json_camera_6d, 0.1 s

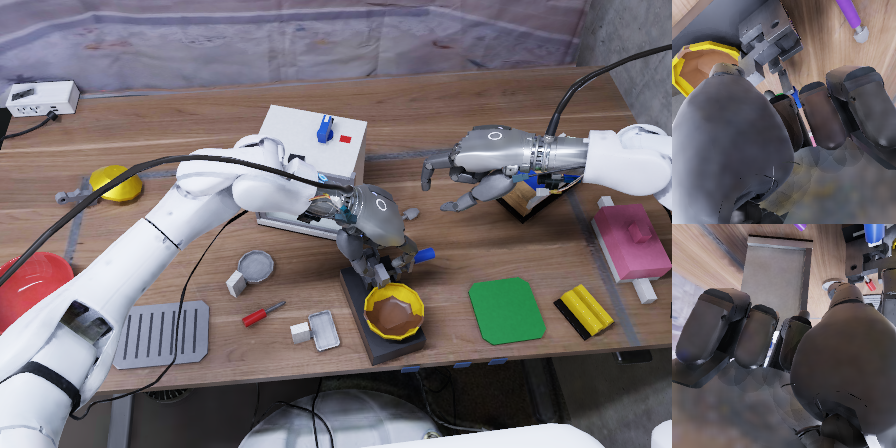R 165 -45 835, -50 52 69, 65 76 -10, 32, tips -33 -136 248, -31 -178 250, -9 -135 152, 11 -139 143, 32 -146 135. L 78 72 845, 7 66 75, 91 -35 22, 33, tips -22 146 241, -21 185 240, 0 141 147, 18 145 139, 35 150 128. Camera 885, 0 -54 -84
{"right": {"position": [0.165, -0.045, 0.835], "rotation": [0.576, -0.394, 0.716, 0.646, 0.756, -0.104], "gripper": 0.032, "thumb": [-0.033, -0.136, 0.248], "index": [-0.031, -0.178, 0.250], "middle": [-0.009, -0.135, 0.152], "ring": [0.011, -0.139, 0.143], "little": [0.032, -0.146, 0.135]}, "left": {"position": [0.078, 0.072, 0.845], "rotation": [-0.406, -0.670, 0.622, 0.911, -0.350, 0.218], "gripper": 0.033, "thumb": [-0.022, 0.146, 0.241], "index": [-0.021, 0.185, 0.240], "middle": [0.000, 0.141, 0.147], "ring": [0.018, 0.145, 0.139], "little": [0.035, 0.150, 0.128]}}

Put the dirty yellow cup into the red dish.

{"right": {"position": [0.165, -0.045, 0.835], "rotation": [0.576, -0.393, 0.717, 0.646, 0.757, -0.104], "gripper": 0.035, "thumb": [-0.033, -0.136, 0.248], "index": [-0.031, -0.178, 0.250], "middle": [-0.009, -0.135, 0.152], "ring": [0.011, -0.139, 0.143], "little": [0.032, -0.146, 0.135]}, "left": {"position": [0.080, 0.086, 0.857], "rotation": [-0.399, -0.667, 0.629, 0.914, -0.343, 0.216], "gripper": 0.032, "thumb": [-0.022, 0.146, 0.241], "index": [-0.021, 0.185, 0.240], "middle": [0.000, 0.141, 0.147], "ring": [0.018, 0.145, 0.139], "little": [0.035, 0.150, 0.128]}}
